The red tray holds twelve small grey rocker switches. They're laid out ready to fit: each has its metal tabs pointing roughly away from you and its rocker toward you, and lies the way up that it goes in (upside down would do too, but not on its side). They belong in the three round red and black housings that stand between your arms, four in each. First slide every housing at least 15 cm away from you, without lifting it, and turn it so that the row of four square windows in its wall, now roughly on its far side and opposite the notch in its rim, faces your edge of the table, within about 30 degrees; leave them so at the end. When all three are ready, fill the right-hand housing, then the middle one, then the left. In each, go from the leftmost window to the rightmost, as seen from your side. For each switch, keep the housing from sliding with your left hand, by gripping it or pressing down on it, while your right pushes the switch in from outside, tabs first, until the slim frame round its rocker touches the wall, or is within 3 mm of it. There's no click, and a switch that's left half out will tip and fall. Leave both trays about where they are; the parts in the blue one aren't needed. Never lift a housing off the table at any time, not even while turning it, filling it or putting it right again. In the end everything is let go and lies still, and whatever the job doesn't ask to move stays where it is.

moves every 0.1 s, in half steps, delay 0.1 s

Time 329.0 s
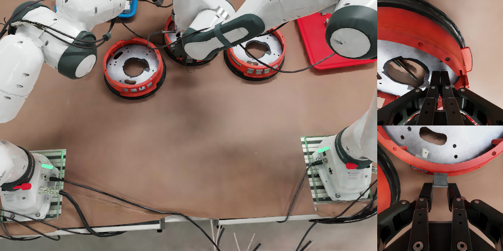C570 R501757407501600500600499498024e586622356 L509761456540591491526498596000e419663365

R503500504 L479584470492504503500
R501498503 L479584470492504503500
R501498503 L479584470492504503500
R501498503 L479584470492504503500
R500500504 L479584470492504503500
R500500504 L479584470492504503500
R500500504 L479584470492504503500
R500500504 L479584470492504503500
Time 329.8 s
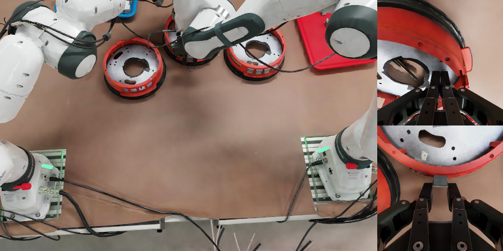C570 R501757408501600500600499498024e586622356 L509761456540591491526498596000e419663365

R500500504 L479584470492504503500
R500500504 L479584470492504503500
R500500504 L479584470492504503500
R500500504 L479584470492504503500
R500500504 L479584470492504503500
R500500504 L479584470492504503500
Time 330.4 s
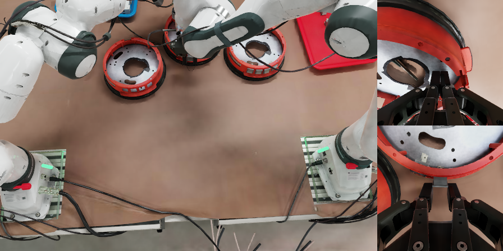C570 R501757408501600500600499497024e586622356 L509761456540591491526498596000e419663365

R500500504 L479584470492504503500
L479584470492504503500
L479584470492504503500
L479584470492504503500
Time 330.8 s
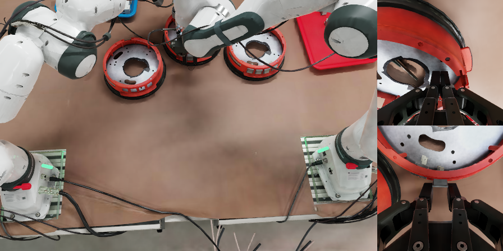C570 R501757409501600500600499498024e586623356 L509761456540591491526498596000e419663365

L479584470492504503500
L479584470492504503500
L479584470492504503500
L479584470492504503500
L479584470492504503500
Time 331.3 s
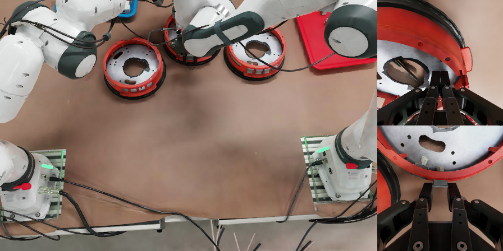C570 R502757409501600500600499498024e586623356 L509761456540591491526498596000e419663365

L479584470492504503500
R500500500 L479584470492504503500
R499500502 L479584470492504503500
R499500506 L479584470492504503500
R498500508 L479584470492504503500
R500500509 L479584470492504503500
R500500509 L479584470492504503500
R500500509 L479584470492504503500
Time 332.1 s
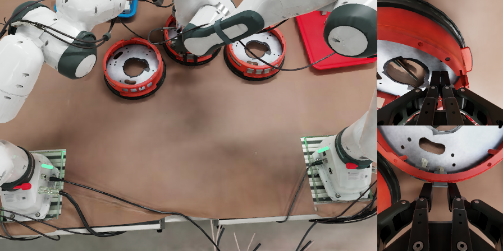C570 R502757410501600500600499498024e586623357 L509761456540591491526498596000e419663365

R500500509 L479584470492504503500
R500500509 L479584470492504503500
R498500508 L479584470492504503500
R500500500 L479584470492504503500
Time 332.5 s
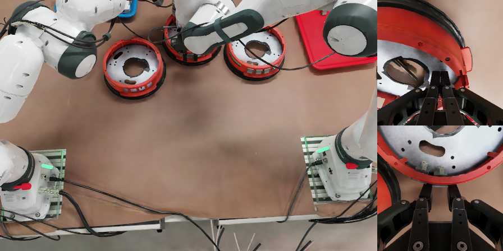C570 R502757411501600500600499499024e586623357 L509761456540591491526498596000e419663365

L479584470492504503500
L479584470492504503500
L479584470492504503500
R500502500 L479584470492504503500
R500504500 L479584470492504503500
R500504500 L479584470492504503500
R500504500 L479584470492504503500
R500504500499502502514 L479584470492504503500
R500504500499502502507 L479584470492504503500
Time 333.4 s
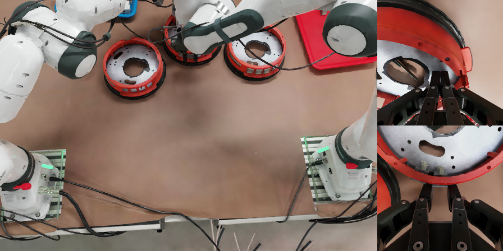C570 R502757411501600500600499499024e586623357 L509761456540591491526498596000e419663365

R500504500499502502518 L479584470494504504500
R500502500501502503512 L479584470492504503500
R498502499501500503509 L479584470492504503500
R496500498 L479584470492504503500
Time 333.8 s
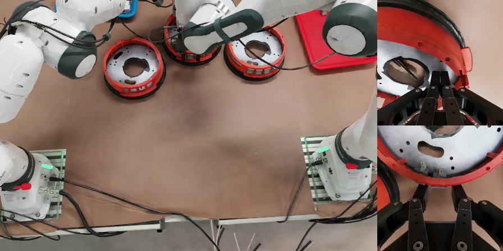C570 R502758411501600500600499498042e586623358 L509761456540591491526498596000e419663365

R497500496 L479584470492504503500
R500500496 L479584470492504503500
R500500496 L479584470492504503500
R500498496 L479584470492504503500
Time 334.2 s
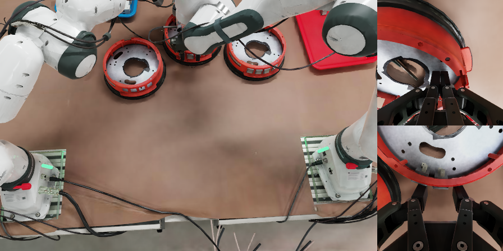C570 R502758411500600500600500498042e586624358 L509761456540591491526498596000e419663365

R500498496 L479584470492504503500
R500496496 L479584470492504503500
R500496496 L479584470494504504500
R500496487500502500500 L479584470492504503500
R499496478 L479584470492504503500
R499498469500510500500 L479584470494504504500
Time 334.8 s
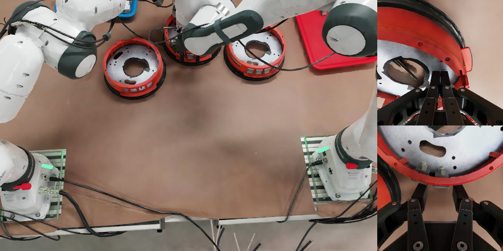C570 R501758410500600500600500498042e586624357 L509761456540591491526498596000e419663365

R499496464500516500500 L479584470492504503500
R501494474501516498500 L479584470492504503500
R505490485501512498500 L479584470494504504500
R509488495501508498500 L479584470494504504500
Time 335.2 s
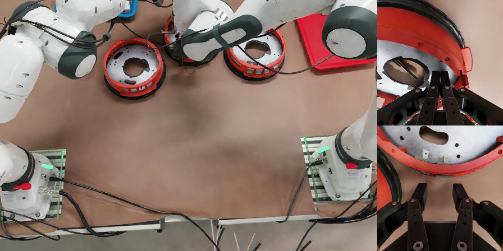C570 R500759406500600499600500494042e585623356 L509761456540591491526498596000e419663365

R511488501501508498500 L479584470494504504500
R511488501501506498500 L479584470494504504500
R509488500501506498460 L479584470492504503500
R508488497501504498460 L479584470494504504500
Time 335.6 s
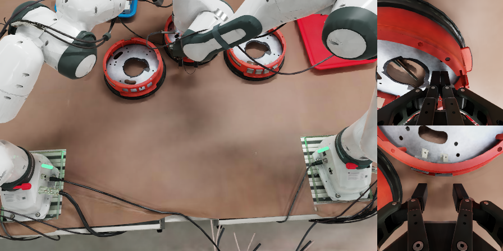C570 R500759406500600499600500492041e585623356 L509761456540591491526498596000e419663365

R508492497501504498460 L479584470492504503500
R506496496501502498474 L479584470492504503500
R505500498501500498489 L479584470494504504500
L479584470492504503500
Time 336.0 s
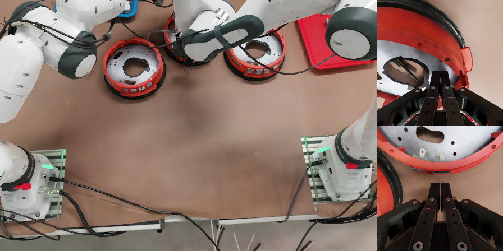C570 R501758405500600500600500491000e586622355 L509761456540591491526498596000e419663365

L479584470492504503500
L479584470492504503500
L479584470492504503500
L479584470494504504500
L479584470492504503500
L479584470492504503500
L479584470492504503500
R498500508 L479584470494504504500
R499500515 L479584470494504504500
R501500522 L479584470494504504500
R499500526 L479584470494504504500
R498500523 L479584470494504504500
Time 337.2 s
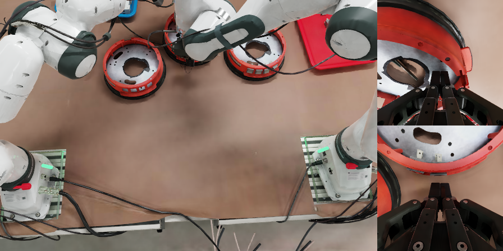C570 R502758407500600500599500490000e586622355 L509761456540591491526498596000e419663365

R496502522 L479584470492504503500
R494502522 L479584470492504503500
R494504522 L479584470494504504500
R494506522 L479584470494504504500
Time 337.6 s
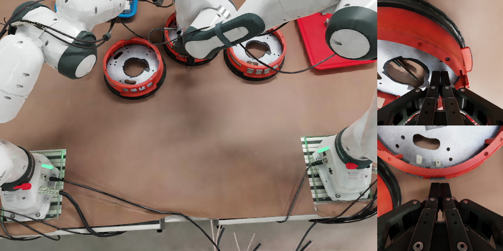C570 R502757408501600500599499489000e586622355 L509761456540591491526498596000e419663365

R493506519 L479584470494504504500
R492508516 L479584470492504503500
R491508514 L479584470494504504500
R491508514 L479584470494504504500
